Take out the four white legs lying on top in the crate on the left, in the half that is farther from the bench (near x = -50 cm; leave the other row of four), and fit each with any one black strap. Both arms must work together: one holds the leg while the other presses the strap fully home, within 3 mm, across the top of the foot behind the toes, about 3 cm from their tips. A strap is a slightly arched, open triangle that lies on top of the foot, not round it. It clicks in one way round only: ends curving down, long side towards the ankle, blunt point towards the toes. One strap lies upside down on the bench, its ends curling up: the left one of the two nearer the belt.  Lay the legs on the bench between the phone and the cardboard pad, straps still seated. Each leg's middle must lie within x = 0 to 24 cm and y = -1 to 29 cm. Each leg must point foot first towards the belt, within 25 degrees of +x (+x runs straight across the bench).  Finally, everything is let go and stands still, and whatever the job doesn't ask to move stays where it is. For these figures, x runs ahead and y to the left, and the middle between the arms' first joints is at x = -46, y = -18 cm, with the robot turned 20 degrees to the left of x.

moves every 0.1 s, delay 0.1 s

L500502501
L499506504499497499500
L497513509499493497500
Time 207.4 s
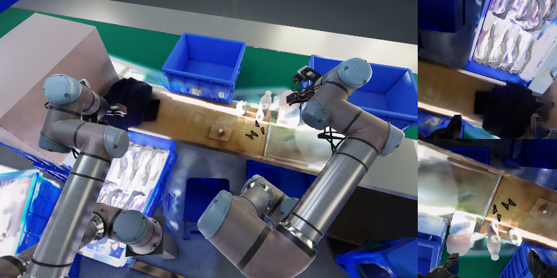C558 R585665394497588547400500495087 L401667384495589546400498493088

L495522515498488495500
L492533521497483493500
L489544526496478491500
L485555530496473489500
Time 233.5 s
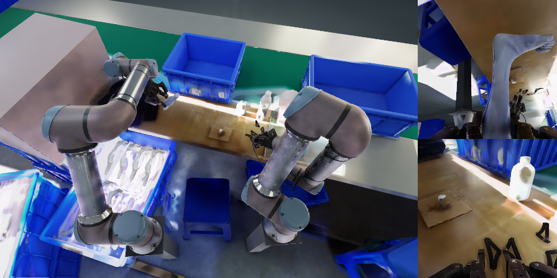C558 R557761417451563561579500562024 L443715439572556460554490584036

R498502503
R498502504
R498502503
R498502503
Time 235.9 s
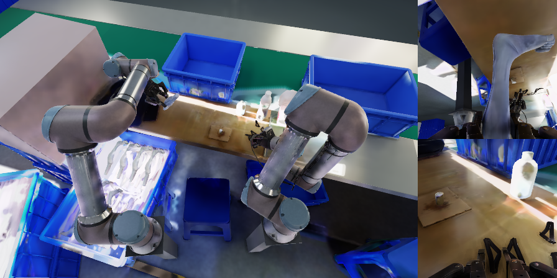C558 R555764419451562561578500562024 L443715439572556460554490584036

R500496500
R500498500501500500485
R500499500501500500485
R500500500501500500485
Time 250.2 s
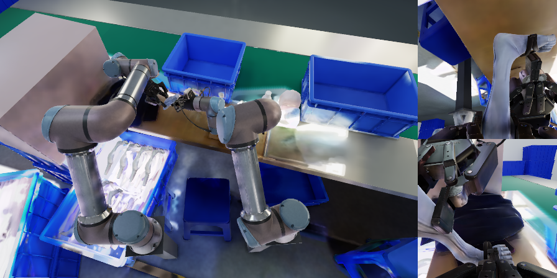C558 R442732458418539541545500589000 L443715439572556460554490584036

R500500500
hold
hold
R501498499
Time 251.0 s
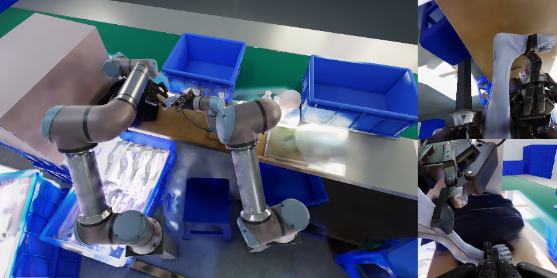C558 R442732458418539541545501589000 L443715439572556460554490584036

R512486494
R525476490501500500524
R537467486501500500524
R548460483501500500524
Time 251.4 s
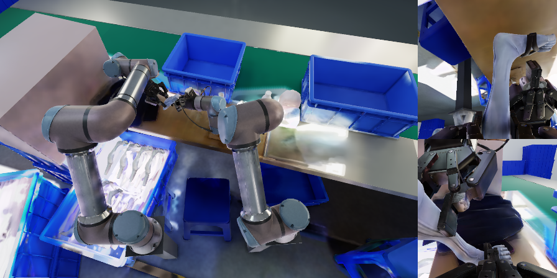C558 R445729457418539541545501589000 L443715439572556460554490584036

R556456480501500500524
R545465484500500501516
R532475488
R518485492
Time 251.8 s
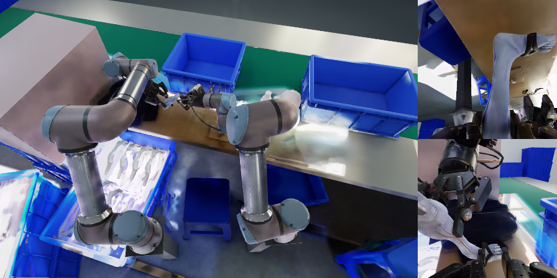C558 R456720452418539542545500589024 L443715439572556460554490584036

R509492496
R504496497
R502498499
hold
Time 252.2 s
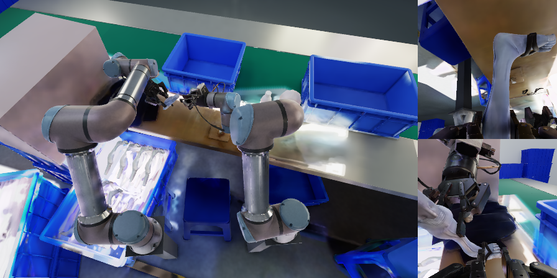C558 R460718451418539541545501589024 L443715439572556460554490584036

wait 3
R502502502499501500500
R511504505494504501500
R525509508486508503500
R542514513477514506500
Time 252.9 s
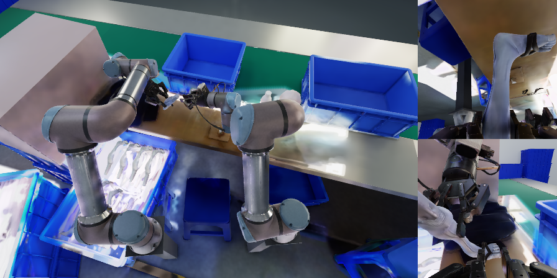C558 R460717451418539542546502589024 L443715439572556460554490584036

R559517515468520508500
R574520516460526512500
R586524515454531514500
R594526512450535517500
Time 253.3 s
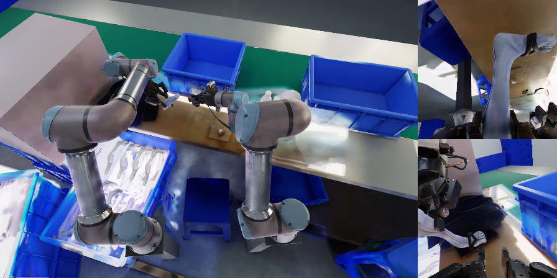C558 R473721454421543544558526578024 L443715439572556460554490584036

R598528507447538519500
R599528502447540521500
R597528497448540522500
R591526493450539522500
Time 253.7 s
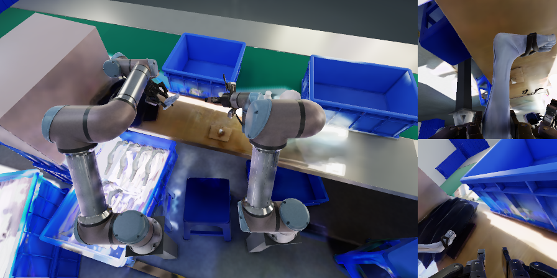C558 R496728456428551547568562539024 L443715439572556460554490584036

R582524490454537521500
R571521488460533519500
R557517488467528516500
R542513490476521512500
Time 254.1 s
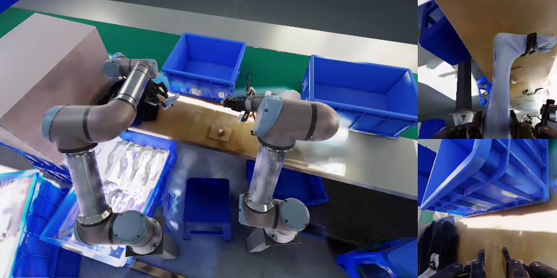C558 R516734453433556548560580491024 L443715439572556460554490584036

R527508493485514508500
R515505495491508505500
R508502497496504503500
R504501498498502502500
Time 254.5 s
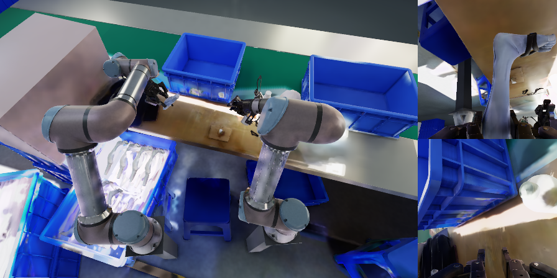C558 R524736451435558549550581471024 L443715439572556460554490584036

R502500499
hold
R503501499498501501500
R509503497494505503500
